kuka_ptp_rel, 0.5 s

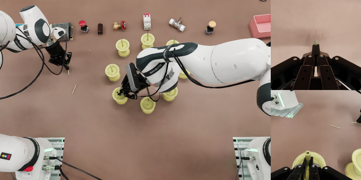R joints 48 35 15 -110 97 154 -135, 277 133 92, -19 76 -62, 97 24 0, 8. L joints -12 26 7 -125 -22 129 3, 447 434 33, -37 -20 -91, 17 -97 14, 3. Camera -36 21 1051, 32 4 -95, 0 -100 -4

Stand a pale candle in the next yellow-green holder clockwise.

R: GRIP(0.2)
L: PTP_REL {A1 3.81, A2 -10.64, A3 -7.35, A4 -10.13, A5 -18.38, A6 0.78, A7 35.78}
L: GRIP(0.0)
